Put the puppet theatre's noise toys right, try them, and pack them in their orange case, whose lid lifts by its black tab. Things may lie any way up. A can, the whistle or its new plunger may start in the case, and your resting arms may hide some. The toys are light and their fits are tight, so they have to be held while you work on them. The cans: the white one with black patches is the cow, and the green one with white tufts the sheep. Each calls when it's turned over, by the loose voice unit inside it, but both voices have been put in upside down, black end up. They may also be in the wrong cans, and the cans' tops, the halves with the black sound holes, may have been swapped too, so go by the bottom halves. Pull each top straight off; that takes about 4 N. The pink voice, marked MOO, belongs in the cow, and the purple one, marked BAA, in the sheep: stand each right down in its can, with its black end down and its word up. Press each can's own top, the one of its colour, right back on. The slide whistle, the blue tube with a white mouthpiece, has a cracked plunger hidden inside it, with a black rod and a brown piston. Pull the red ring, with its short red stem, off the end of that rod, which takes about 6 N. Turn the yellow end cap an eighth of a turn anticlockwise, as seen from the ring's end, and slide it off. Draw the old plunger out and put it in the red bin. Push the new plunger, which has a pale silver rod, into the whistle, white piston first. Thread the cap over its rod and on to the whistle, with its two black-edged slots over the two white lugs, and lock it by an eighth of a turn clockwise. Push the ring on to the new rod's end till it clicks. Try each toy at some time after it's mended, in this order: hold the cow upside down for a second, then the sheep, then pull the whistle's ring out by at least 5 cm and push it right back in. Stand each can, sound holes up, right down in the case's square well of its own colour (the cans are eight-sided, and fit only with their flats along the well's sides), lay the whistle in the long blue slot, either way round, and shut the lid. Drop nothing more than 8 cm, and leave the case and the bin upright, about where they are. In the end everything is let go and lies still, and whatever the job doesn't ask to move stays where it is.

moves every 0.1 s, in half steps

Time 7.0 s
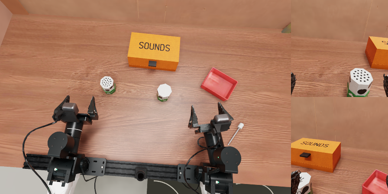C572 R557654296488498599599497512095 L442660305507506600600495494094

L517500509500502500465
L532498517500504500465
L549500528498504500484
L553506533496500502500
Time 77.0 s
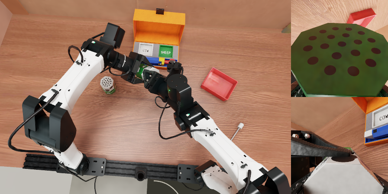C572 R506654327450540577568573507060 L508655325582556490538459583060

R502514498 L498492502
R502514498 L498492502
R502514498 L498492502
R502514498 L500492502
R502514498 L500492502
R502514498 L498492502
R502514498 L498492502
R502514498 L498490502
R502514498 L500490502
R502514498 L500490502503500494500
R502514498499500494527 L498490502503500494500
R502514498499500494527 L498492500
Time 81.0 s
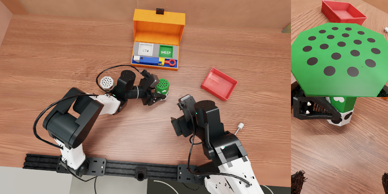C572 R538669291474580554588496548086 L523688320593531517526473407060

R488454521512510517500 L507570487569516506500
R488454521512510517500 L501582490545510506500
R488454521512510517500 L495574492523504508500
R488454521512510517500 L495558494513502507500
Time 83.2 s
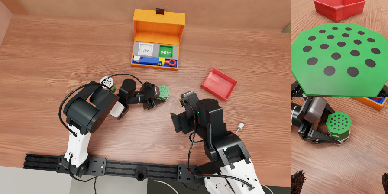C572 R537664294472575560590499543086 L524698319594527518519499402060

R496498500 L498504498
R496498500 L498504498
R496498500 L498504498
R496498500 L498504498
L498504498
R495500507493482493500 L498504498
R491504513486464483500 L498504498
R492508527480440474500 L498504498
R495514535477420470500 L498504498
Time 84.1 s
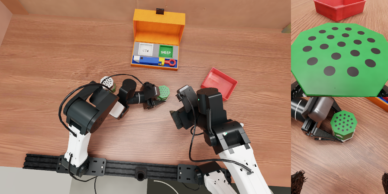C572 R536664298469583546582498557086 L524698319594527519519500402060

R494512545484404475500 L498504498
R490510547489394485500
R491510553496388498500 L500504498
R491512557499386510500
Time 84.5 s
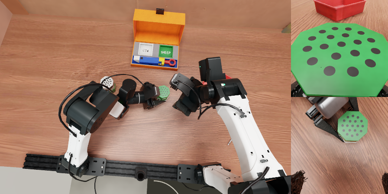C572 R536666307461590517547504588086 L524698319594527519519500402060

R495518561506388526500
R496520567513390539500
R493534561518406545500
R489546555522420546500
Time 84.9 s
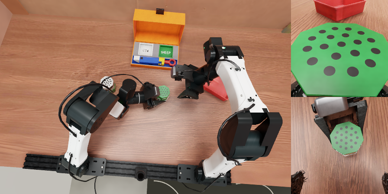C572 R536671319444583493500509600086 L524698319594527519519500402060

R474550528519446534500
R465548511514468523500
R472528496509484513500
R480522482497492508500
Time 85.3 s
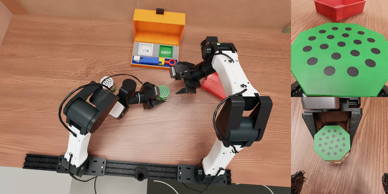C572 R534676325438578492484497599086 L524698319594527519519500402060

R486510475495494507500
R490496477499494506500
R490498477498496504500
R492498477498496504500
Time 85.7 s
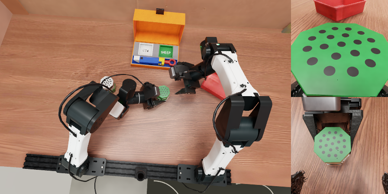C572 R533676324437578492483497599086 L524698319594527519519500402060

R492498477496496504500
R492498479496496504500
R492498479496496504500
R492498481498496504500
R492498481498496504500
R492498479496496504500
R492498479496496504500
R492498481498496504500
R492498481498496504500
R492498479496496504500
R492498479496496504500
R492498481498496504500
R495500484
R497500494498498500500
R500500498500500500500
hold
R500500496
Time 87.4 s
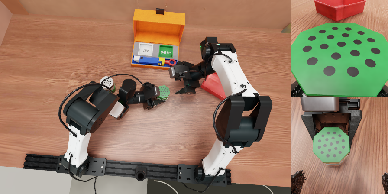C572 R533676325437577493483496598086 L524698319594527519520500402060

R499500494
R499500494
R499500494
R499500494
R499500494
R499500494
R500500496
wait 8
R487510489498498500500
R474520482496498502500
R461534473494498503500
R455540472494498505500
